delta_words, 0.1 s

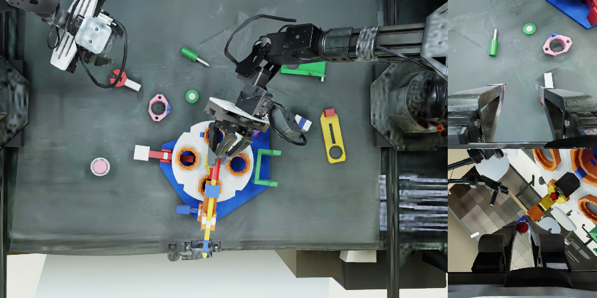R 25 690 -2, -40 25 -88, 66 75 -9, 16. L -169 730 215, 54 83 -15, -44 13 -89, 40. Camera 852, 6 100 3, 100 -6 0

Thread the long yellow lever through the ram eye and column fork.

R right 0 close 16 L right 7 down 1 near 16 tipnear 1 cw 3 tipleft 1 open 1
